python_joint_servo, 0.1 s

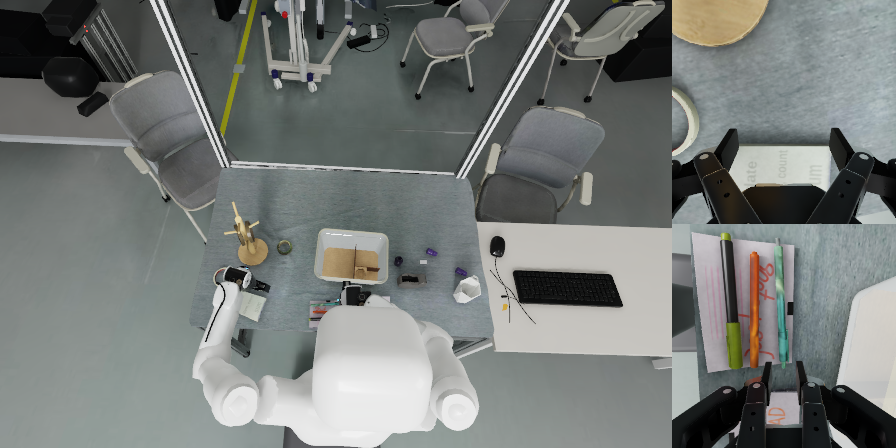R joints -32 -6 62 -92 68 -30 85, 326 -24 67, 21 9 -97, 98 3 21, 26. L joints -15 24 -14 -83 -53 -8 -84, 393 316 40, 17 -6 -98, -28 -96 1, 85. Camera -19 35 1291, 48 -2 -88, 0 -100 2
right.servo_j([-0.558, -0.113, 1.087, -1.611, 1.186, -0.526, 1.490])
right.gripper.move(0.026)
left.servo_j([-0.262, 0.425, -0.241, -1.452, -0.929, -0.132, -1.464])
left.gripper.move(0.085)

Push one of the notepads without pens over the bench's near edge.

right.servo_j([-0.650, -0.100, 1.187, -1.552, 1.113, -0.489, 1.475])
left.servo_j([-0.286, 0.465, -0.289, -1.430, -0.891, -0.120, -1.473])
left.gripper.move(0.084)
